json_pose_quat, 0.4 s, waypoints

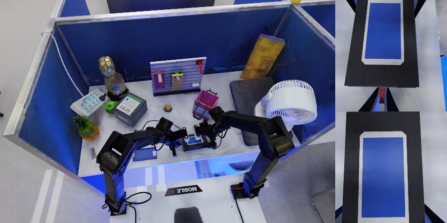R 271 -132 30, -3 51 -86, 100 6 1, 72. L 264 -18 32, 4 -64 -77, -100 -6 -1, 6. Camera -131 96 939, 56 -7 -83, -12 -99 0
{"right": {"position": [0.271, -0.132, 0.030], "rotation": [0.192, -0.660, -0.702, -0.185], "gripper": 0.072}, "left": {"position": [0.264, -0.018, 0.032], "rotation": [0.231, 0.685, -0.645, 0.250], "gripper": 0.006}}

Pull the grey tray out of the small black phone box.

{"right": {"position": [0.273, -0.163, 0.029], "rotation": [0.187, -0.663, -0.702, -0.182], "gripper": 0.031}, "left": {"position": [0.259, 0.033, 0.031], "rotation": [0.231, 0.683, -0.647, 0.247], "gripper": 0.000}}
